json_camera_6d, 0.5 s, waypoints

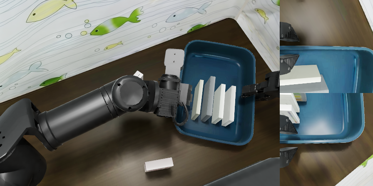R 365 7 762, -13 19 97, 97 24 8, 31. L 126 14 759, 20 8 98, 97 13 -21, 30. Camera 766, 0 -35 -94
{"right": {"position": [0.365, 0.007, 0.762], "rotation": [0.219, -0.952, 0.214, 0.967, 0.240, 0.080], "gripper": 0.031}, "left": {"position": [0.126, 0.014, 0.759], "rotation": [0.146, -0.988, 0.050, 0.968, 0.132, -0.214], "gripper": 0.030}}

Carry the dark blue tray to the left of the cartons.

{"right": {"position": [0.365, 0.009, 0.763], "rotation": [0.220, -0.951, 0.216, 0.967, 0.241, 0.078], "gripper": 0.031}, "left": {"position": [0.127, 0.015, 0.761], "rotation": [0.144, -0.988, 0.053, 0.968, 0.130, -0.214], "gripper": 0.030}}
